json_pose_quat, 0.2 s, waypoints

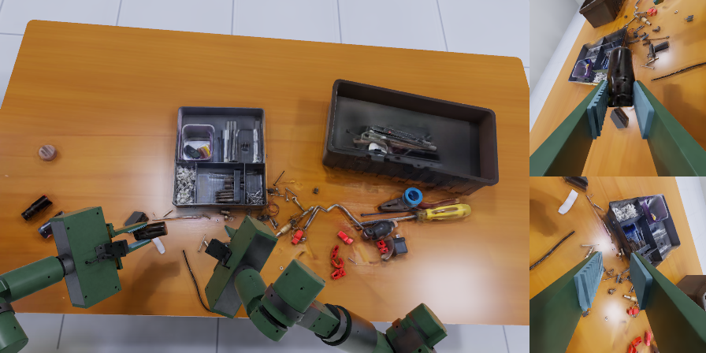R 437 -72 125, 60 16 -78, 73 -52 45, 30. L 459 93 124, 45 -64 -62, -87 -15 -47, 27. Camera 242 -58 918, 37 -12 -92, -9 -99 9
{"right": {"position": [0.437, -0.072, 0.125], "rotation": [0.089, 0.811, 0.483, 0.317], "gripper": 0.030}, "left": {"position": [0.459, 0.093, 0.124], "rotation": [0.069, 0.627, -0.646, 0.429], "gripper": 0.027}}

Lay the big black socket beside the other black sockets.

{"right": {"position": [0.424, -0.089, 0.115], "rotation": [0.071, 0.891, 0.358, 0.270], "gripper": 0.027}, "left": {"position": [0.459, 0.143, 0.115], "rotation": [0.092, 0.698, -0.583, 0.406], "gripper": 0.000}}
